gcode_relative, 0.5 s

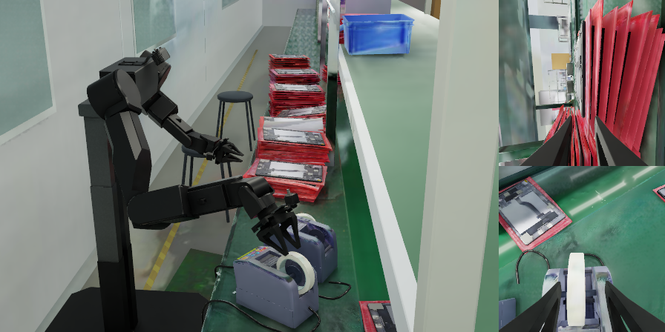R 530 -533 194, 57 -44 -69, -59 -80 1, 46. L 309 350 114, 92 -34 -19, -19 4 -98, 23. Camera 544 -1771 857, -9 94 -34, 100 9 0

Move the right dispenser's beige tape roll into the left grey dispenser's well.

T1 G91 G1 X8.2 Y-5.6 Z-10.3 A0.1 B-0.2 C-0.3 S43.0
T2 G91 G1 X0.0 Y0.0 Z0.0 A0.0 B0.0 C0.0 S24.5
